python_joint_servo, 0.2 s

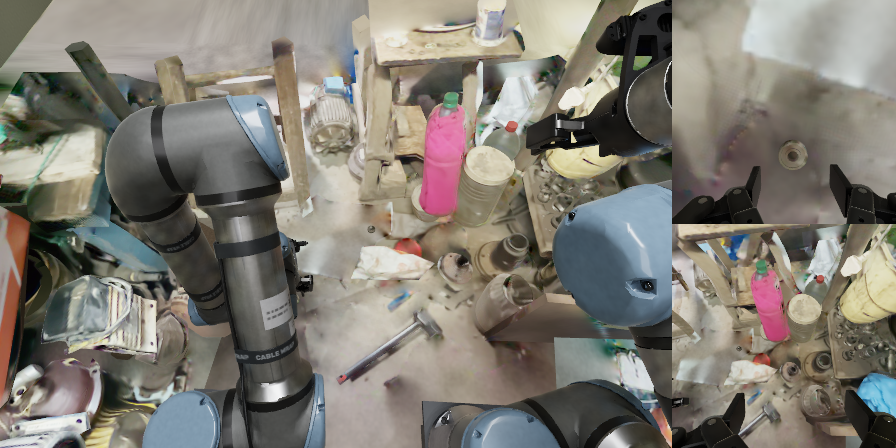R joints -72 -54 -112 -78 81 17, 372 -296 679, 46 -2 -89, -2 -100 1, 87. L joints -78 -139 -143 12 90 4, 361 171 57, 0 0 -100, 14 -99 0, 64. Camera 12 -8 1078, 50 5 -87, 5 -100 -3
right.servo_j([-1.261, -0.936, -1.954, -1.367, 1.414, 0.290])
right.gripper.move(0.087)
left.servo_j([-1.364, -2.429, -2.490, 0.203, 1.575, 0.064])
left.gripper.move(0.064)

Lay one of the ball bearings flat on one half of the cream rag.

left.servo_j([-1.368, -2.565, -2.443, 0.293, 1.576, 0.061])
